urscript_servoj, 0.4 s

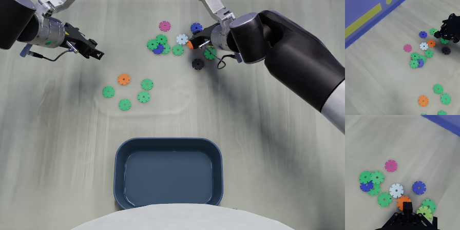R joints 73 27 -92 -64 85 36 -8, 616 -66 56, 51 34 -79, 56 -83 1, 0. L joints -96 46 107 -84 -82 49 -14, 536 182 150, 32 -32 -89, -71 -70 0, 0. Camera 145 -1 860, 30 0 -95, 0 -100 0
servoj([1.2673, 0.4735, -1.5997, -1.1148, 1.4838, 0.6296, -0.1399]) # right
rq_move(255) # right
servoj([-1.6732, 0.8112, 1.8742, -1.4634, -1.4343, 0.8516, -0.2474]) # left
rq_move(255) # left

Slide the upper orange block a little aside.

servoj([1.1618, 0.3673, -1.5574, -0.9804, 1.4854, 0.5560, -0.2248]) # right
servoj([-1.6787, 0.8088, 1.8849, -1.4635, -1.4423, 0.8466, -0.2443]) # left
